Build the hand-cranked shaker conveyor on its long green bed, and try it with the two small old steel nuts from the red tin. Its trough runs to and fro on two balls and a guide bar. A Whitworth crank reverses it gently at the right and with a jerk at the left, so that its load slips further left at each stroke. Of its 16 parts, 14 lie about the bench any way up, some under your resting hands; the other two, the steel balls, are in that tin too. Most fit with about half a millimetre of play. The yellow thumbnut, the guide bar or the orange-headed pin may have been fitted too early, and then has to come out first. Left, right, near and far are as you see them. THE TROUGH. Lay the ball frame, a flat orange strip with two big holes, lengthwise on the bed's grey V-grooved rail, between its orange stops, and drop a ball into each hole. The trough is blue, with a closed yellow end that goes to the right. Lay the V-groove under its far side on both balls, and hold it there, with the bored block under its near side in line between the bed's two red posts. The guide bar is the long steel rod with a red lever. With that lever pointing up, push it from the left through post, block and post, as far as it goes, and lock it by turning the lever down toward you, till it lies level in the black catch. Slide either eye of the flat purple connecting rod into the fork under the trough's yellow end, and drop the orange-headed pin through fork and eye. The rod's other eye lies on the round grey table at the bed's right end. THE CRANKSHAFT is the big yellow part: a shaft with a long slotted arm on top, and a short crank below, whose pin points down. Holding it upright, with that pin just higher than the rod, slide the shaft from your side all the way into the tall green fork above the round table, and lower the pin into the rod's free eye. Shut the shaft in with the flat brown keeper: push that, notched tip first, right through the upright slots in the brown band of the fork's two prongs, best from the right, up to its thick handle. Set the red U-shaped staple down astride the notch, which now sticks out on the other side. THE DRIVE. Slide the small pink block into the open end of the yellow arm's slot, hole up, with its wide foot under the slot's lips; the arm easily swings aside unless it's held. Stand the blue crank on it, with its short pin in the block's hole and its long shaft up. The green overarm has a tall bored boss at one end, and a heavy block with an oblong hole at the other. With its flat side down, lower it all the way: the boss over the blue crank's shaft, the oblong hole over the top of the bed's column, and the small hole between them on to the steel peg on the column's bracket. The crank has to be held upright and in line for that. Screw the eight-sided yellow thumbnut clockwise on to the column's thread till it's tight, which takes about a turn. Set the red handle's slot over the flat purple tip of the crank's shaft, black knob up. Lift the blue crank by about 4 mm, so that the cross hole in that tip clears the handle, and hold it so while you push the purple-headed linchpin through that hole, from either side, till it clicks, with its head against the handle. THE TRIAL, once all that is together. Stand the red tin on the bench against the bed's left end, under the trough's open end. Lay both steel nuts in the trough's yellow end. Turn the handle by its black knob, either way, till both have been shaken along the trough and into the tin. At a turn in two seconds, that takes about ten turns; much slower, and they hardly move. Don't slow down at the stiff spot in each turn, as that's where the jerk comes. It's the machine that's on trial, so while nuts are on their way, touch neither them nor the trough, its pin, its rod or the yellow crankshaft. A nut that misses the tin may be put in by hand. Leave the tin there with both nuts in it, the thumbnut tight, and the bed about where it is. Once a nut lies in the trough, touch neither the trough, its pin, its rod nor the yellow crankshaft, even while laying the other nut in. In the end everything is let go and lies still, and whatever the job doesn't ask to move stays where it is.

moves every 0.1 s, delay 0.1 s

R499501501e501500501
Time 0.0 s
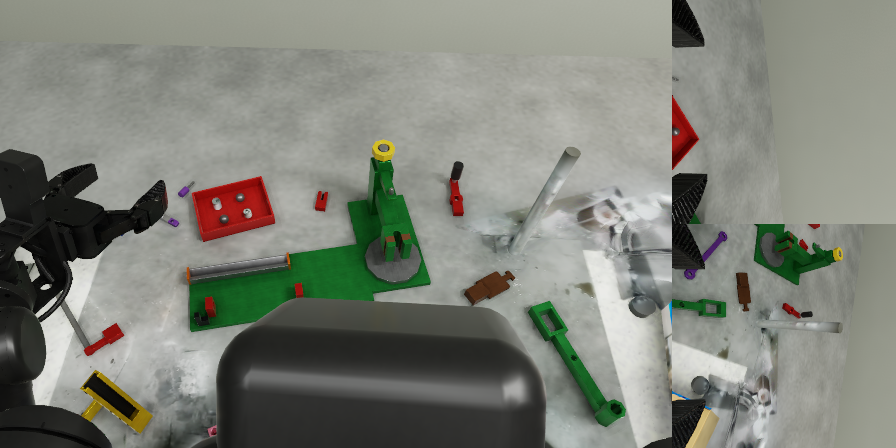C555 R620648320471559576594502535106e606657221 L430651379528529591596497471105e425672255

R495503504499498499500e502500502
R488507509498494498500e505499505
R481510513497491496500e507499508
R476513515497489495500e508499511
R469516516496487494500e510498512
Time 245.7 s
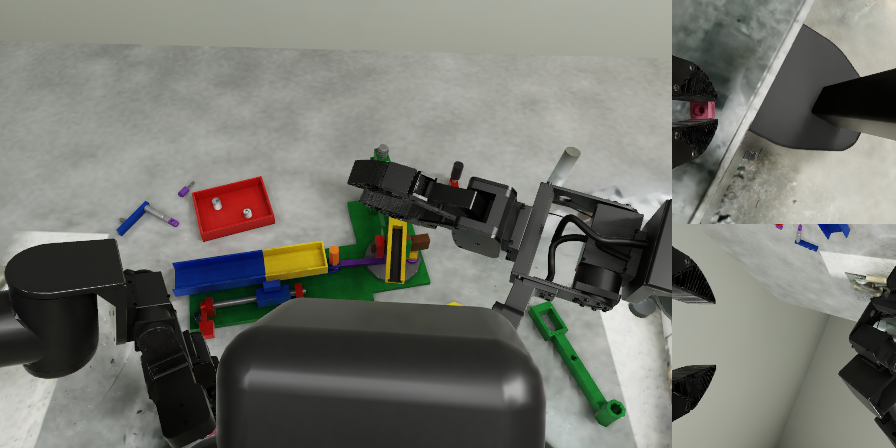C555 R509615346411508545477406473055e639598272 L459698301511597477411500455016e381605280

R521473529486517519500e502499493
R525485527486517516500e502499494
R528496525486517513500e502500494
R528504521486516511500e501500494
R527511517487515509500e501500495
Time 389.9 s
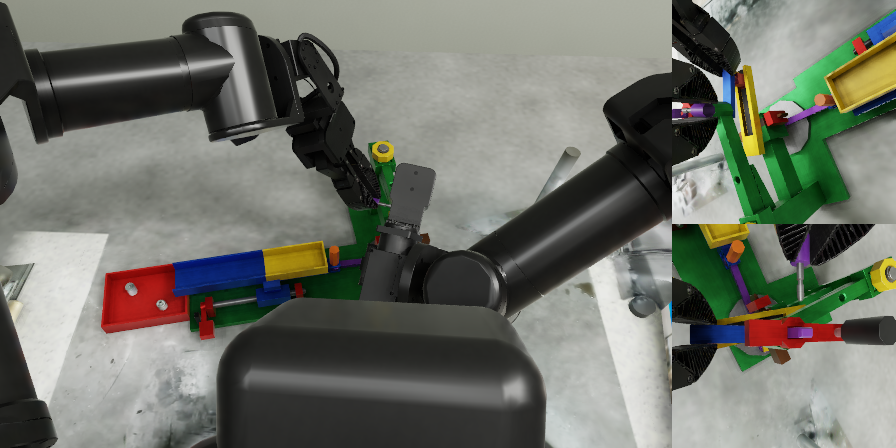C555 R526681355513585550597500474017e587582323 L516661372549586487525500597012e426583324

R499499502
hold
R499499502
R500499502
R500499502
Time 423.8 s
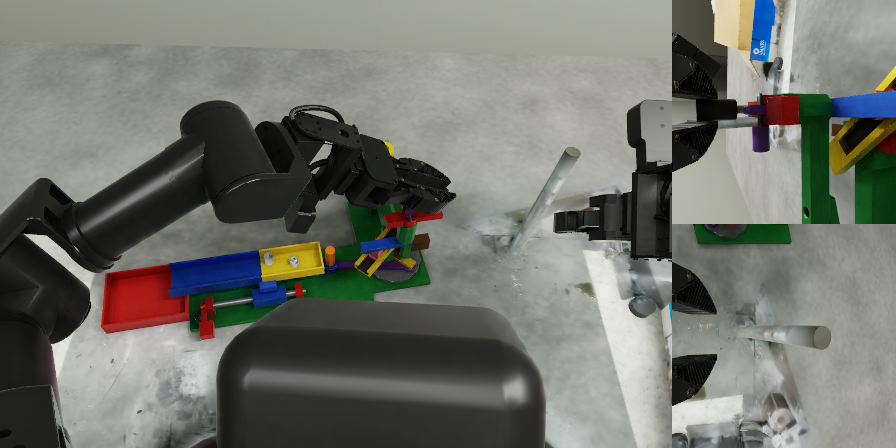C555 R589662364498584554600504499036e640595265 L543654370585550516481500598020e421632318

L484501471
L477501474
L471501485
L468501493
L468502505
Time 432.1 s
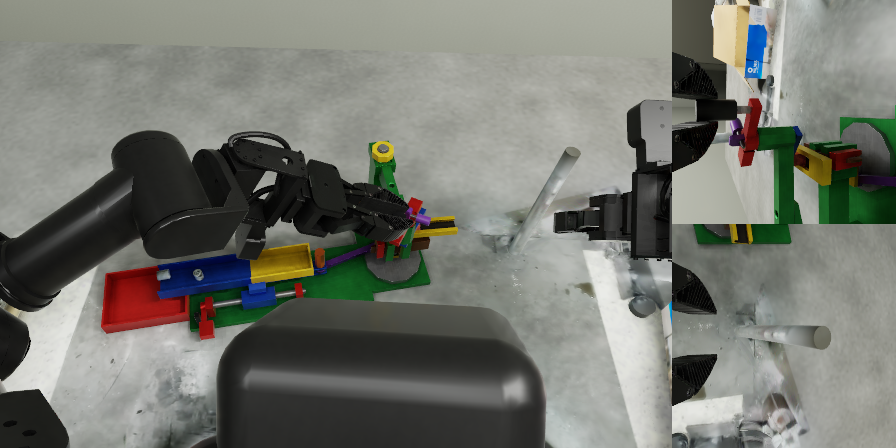C555 R589662364498584554600504498036e640595265 L526654361585550515483501598020e407634308

L486501536
L498501537
L509501533
L520501526
L526501519
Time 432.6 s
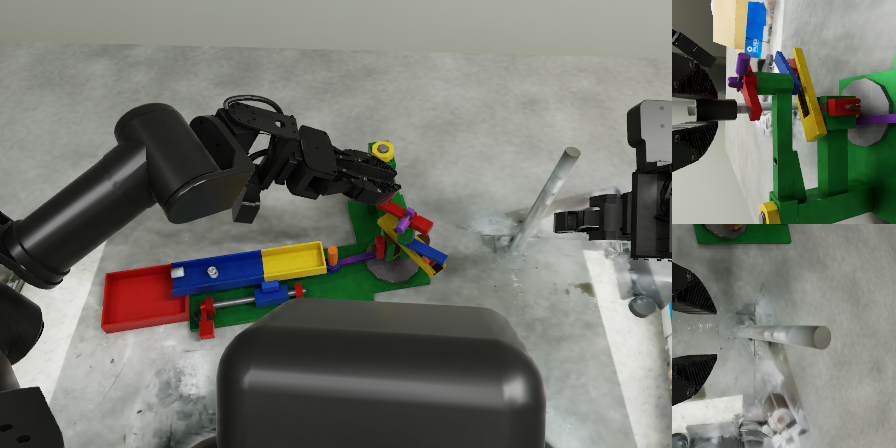C555 R589662364498584554600504498036e640595265 L526654378585550516481500598020e413632313

L530501508
L532501500
L530502488
L526501481
L517501472
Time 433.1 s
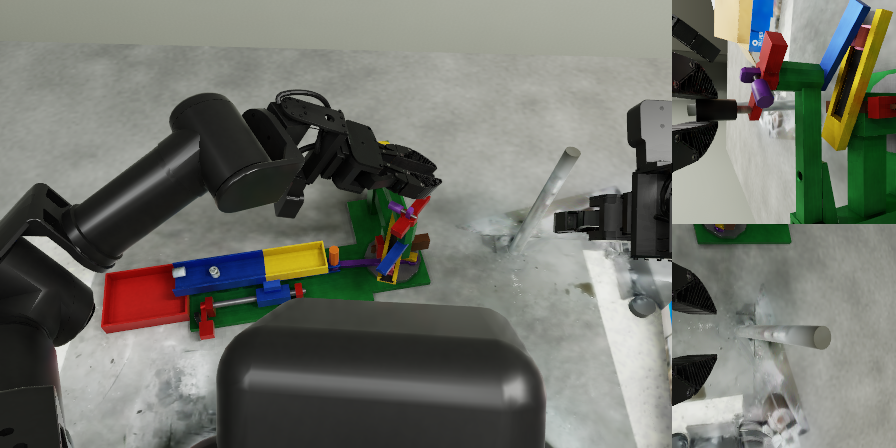C555 R589662364498584554600504498036e640595265 L541654377585550517481500598020e422633317

L511501467
L499501466
L489501467
L479501473
L473501478
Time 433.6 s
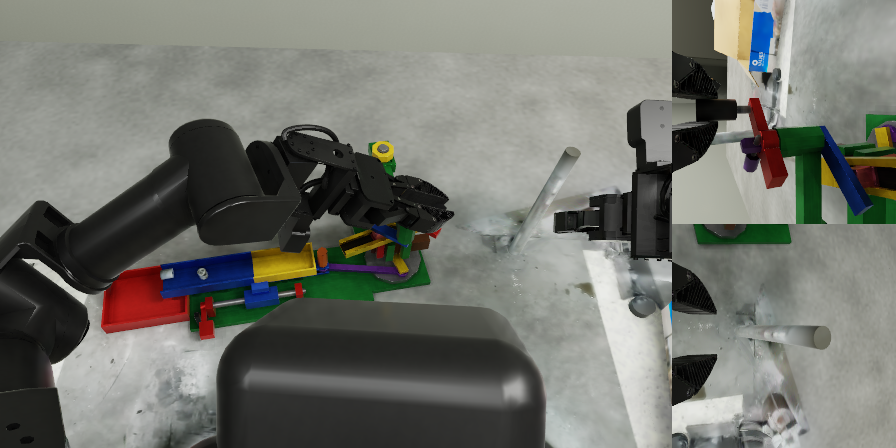C555 R589662364498584554600504498036e640595265 L540654363585550517481500598020e419637314

L469501489
L467501498
L468501511
L471501520
L480501529
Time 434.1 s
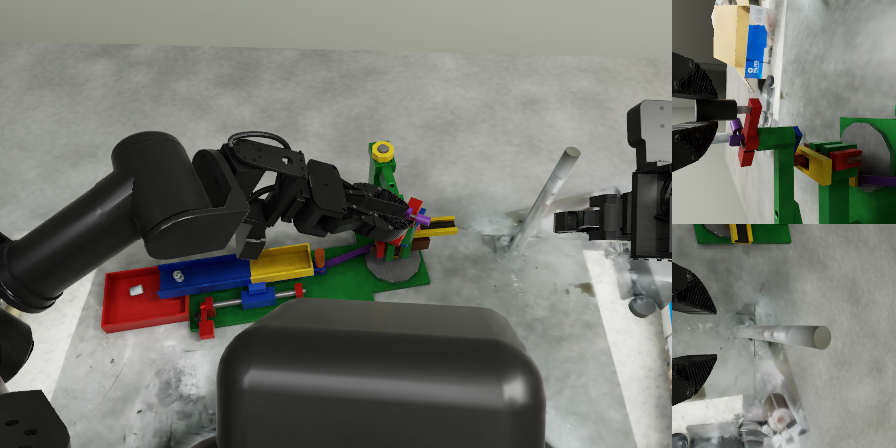C555 R589662364498584554600504498036e640595265 L526654361585550515483501598020e408635307

L486501535
L498501537
L509501533
L520501526
L526501519
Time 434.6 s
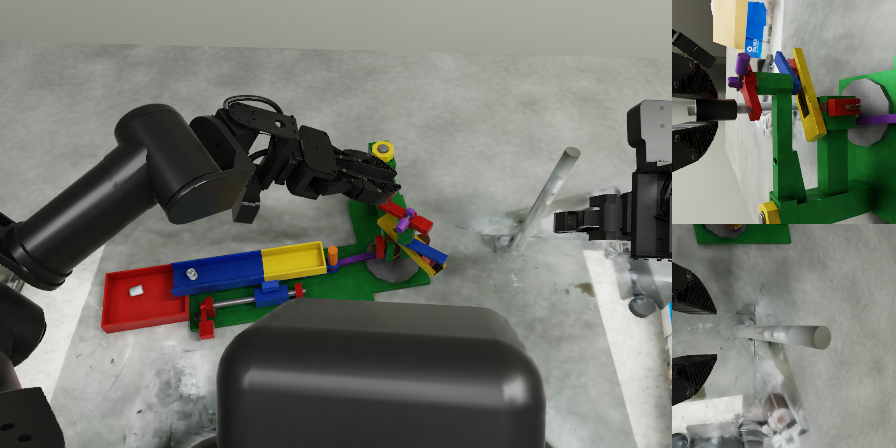C555 R589662364498584554600504498036e640595265 L525654377585550516481500598020e412632312

L531501508
L532501500
L529501488
L526501481
L518501472
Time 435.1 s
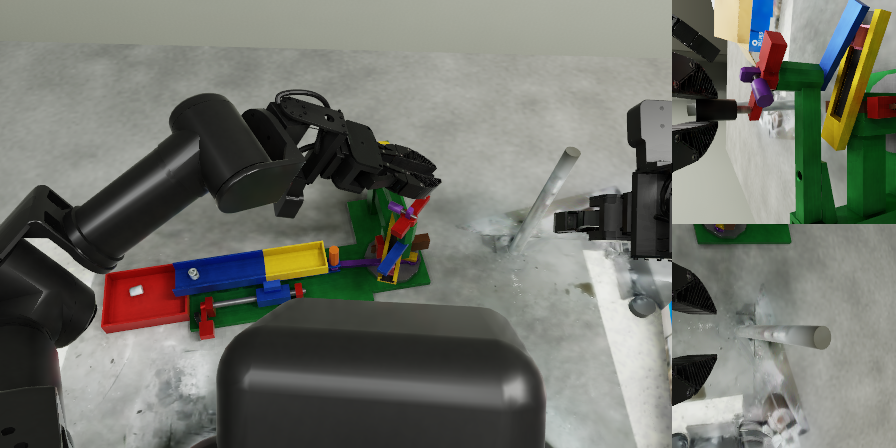C555 R589662364498584554600504498036e640595265 L540654378585550517481500598020e422634318

L511501466
L498501466
L489501467
L479501474
L473501479
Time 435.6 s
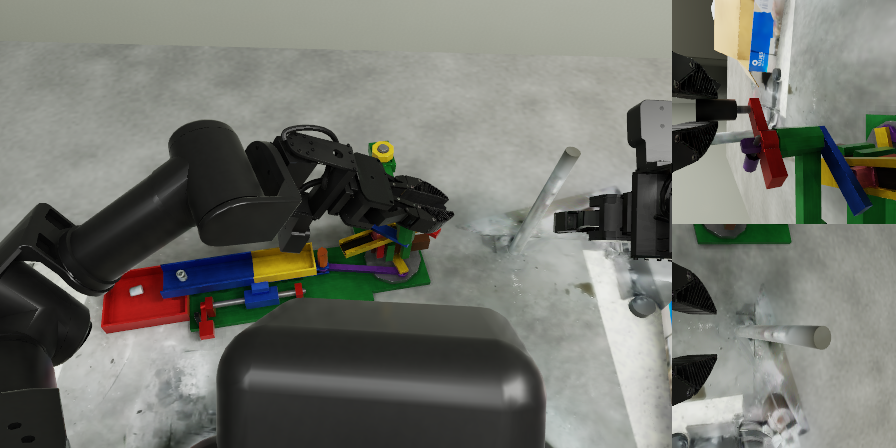C555 R589662364498584554600504498036e640595265 L540654363585550517481500598020e419637314

L469501489
L466501498
L468501511
L471501520
L480501529
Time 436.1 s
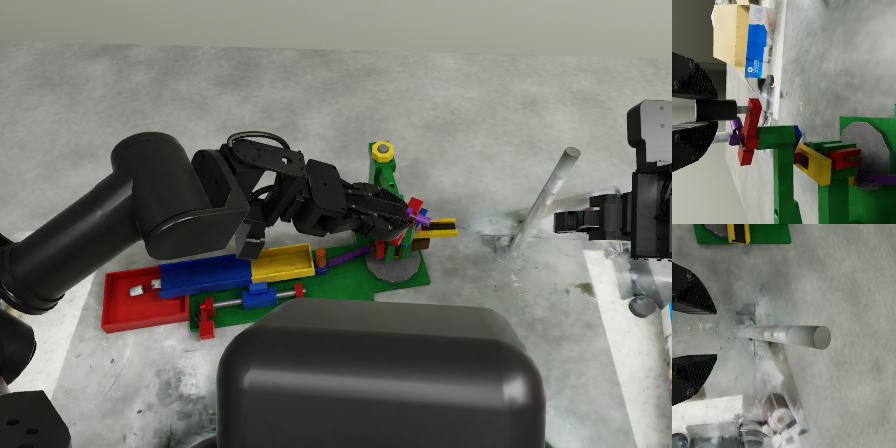C555 R589662364498584554600504498036e640595265 L526654361585550515482501598020e408635307

L487501535
L493501524
L503501518
L507501520
L508501519
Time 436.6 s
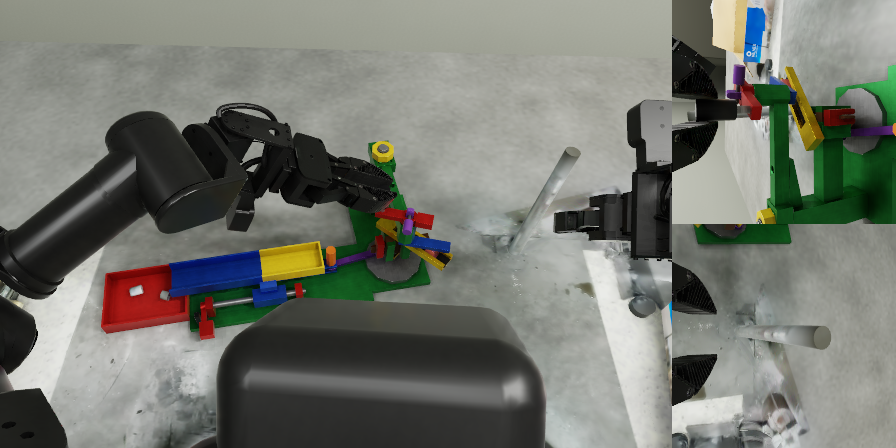C555 R589662364498584554600504498036e640595265 L523654374585550516481500598020e409633309

L505501510
L506501506
L508501506
L509501505
L508501503
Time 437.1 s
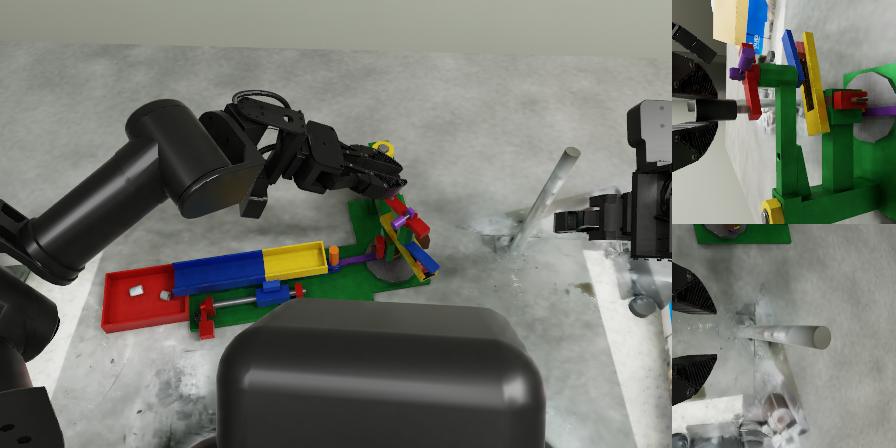C555 R589662364498584554600504498036e640595265 L527654379585550516481500598020e414633313

L508501502
L508501502
L508501502
L506501501
L503501500
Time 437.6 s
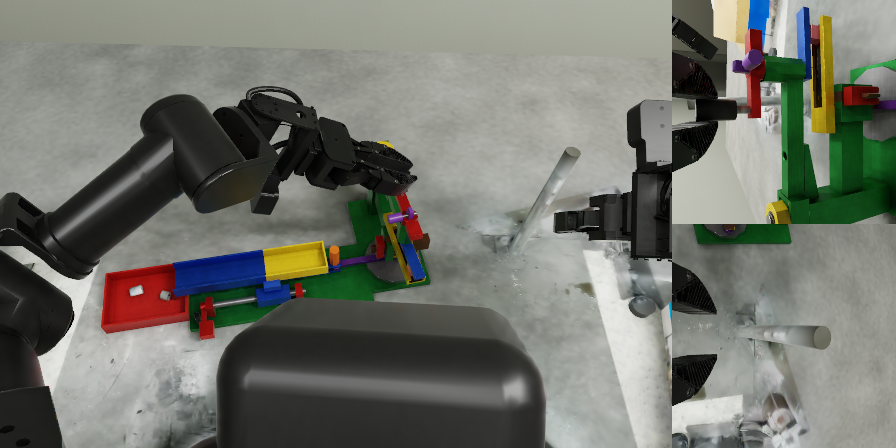C555 R589662364498584554600504498036e640595265 L530654380585550516481500598020e417633315

hold
hold
hold
L500501500500500500526
L500501500500500500526
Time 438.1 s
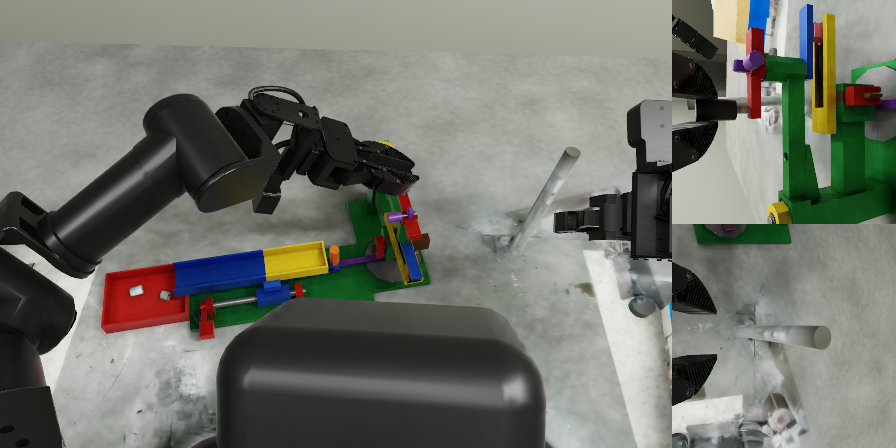C555 R589662364498584554600504498036e640595265 L531655380585550516481500598023e417633315

L500500500500500500521
L500497501501500500508
L500497501
L500497501
L500497501
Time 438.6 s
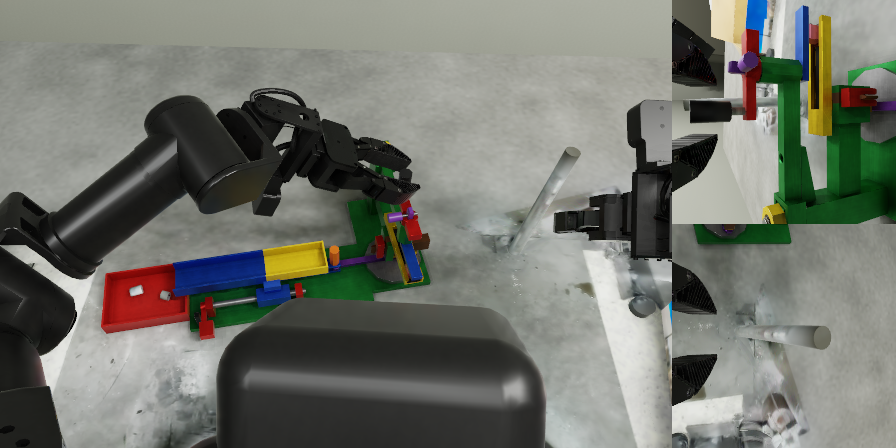C555 R589662364498584554600504498036e640595265 L531655380585551516481501598044e417633315

L500498501
L494495499
L488491498
L482486498
L480482497
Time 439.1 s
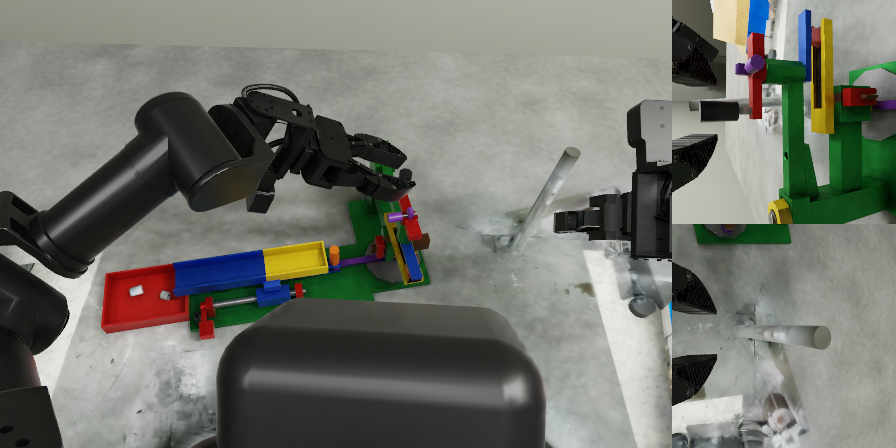C555 R589662364498584554600504498036e640595265 L528652379585550516482500598044e416632315

L487476498
L494471500
L499480500
L500492500
hold
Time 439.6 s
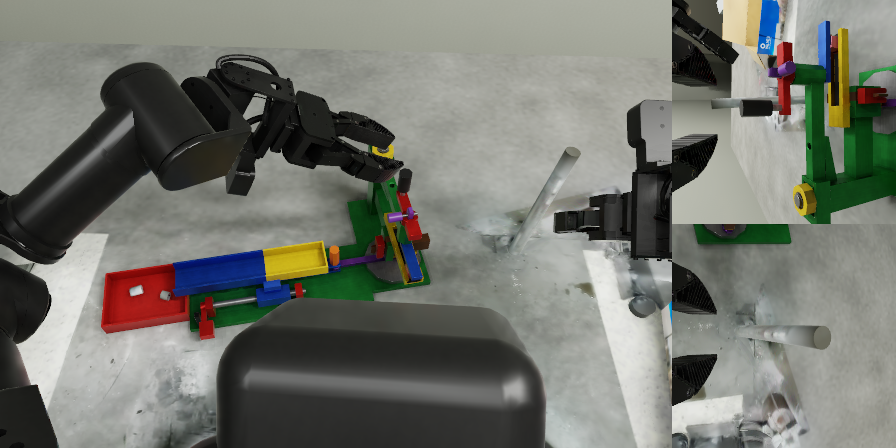C555 R589662364498584554600504498036e640595265 L523642379585550516481500598044e413627315

hold
hold
hold
hold
hold
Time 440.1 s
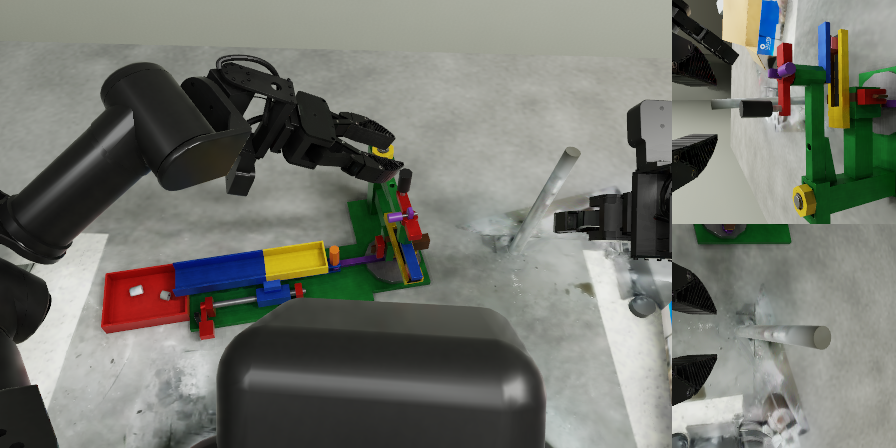C555 R589662364498584554600504498036e640595265 L523642379585550516481500598044e413627315

hold
hold
hold
hold
hold
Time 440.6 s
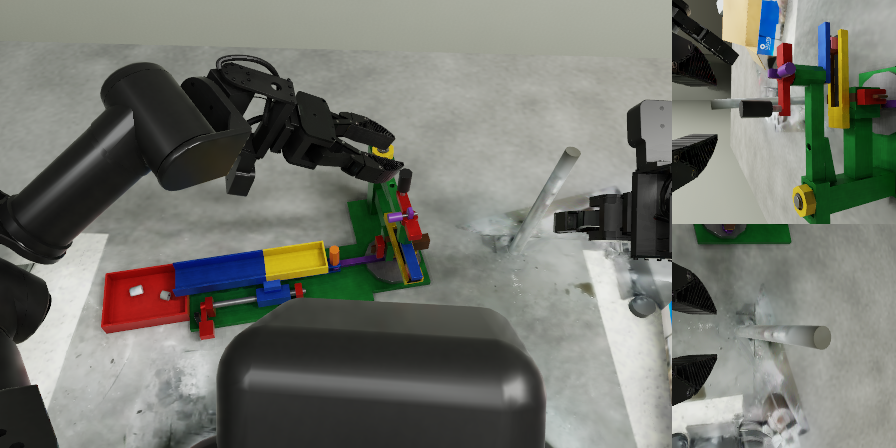C555 R589662364498584554600504498036e640595265 L523642379585550516481500598044e413627315

hold
hold
hold
hold
hold
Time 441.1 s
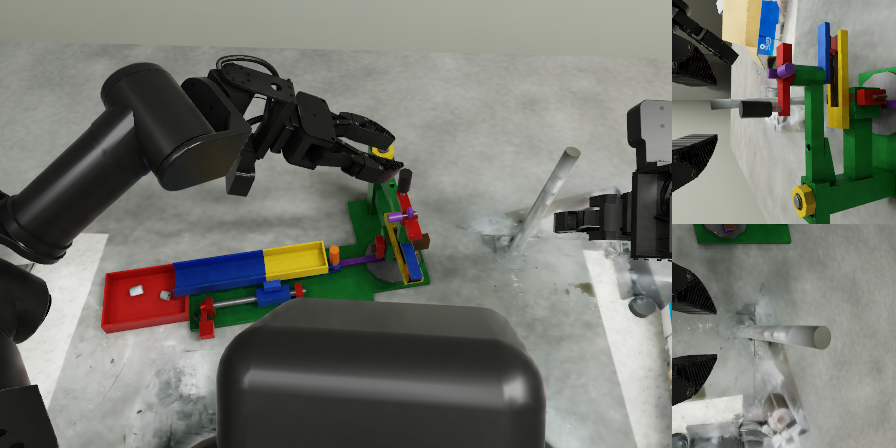C555 R589662364498584554600504498036e640595265 L523642379585551516481500598044e413627315

done
